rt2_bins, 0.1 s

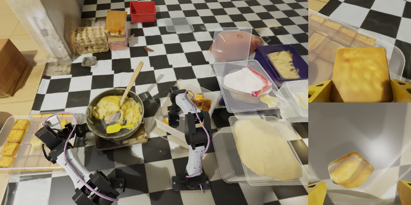R 352 -151 63, -10 12 -99, -99 0 10, 79. L 250 439 192, 73 39 -56, 49 -87 3, 58. Camera -108 -17 967, 55 -3 -83, -3 -100 1

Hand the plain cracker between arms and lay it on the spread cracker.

0 128 129 125 130 128 128 40 123 146 124 129 128 143 104
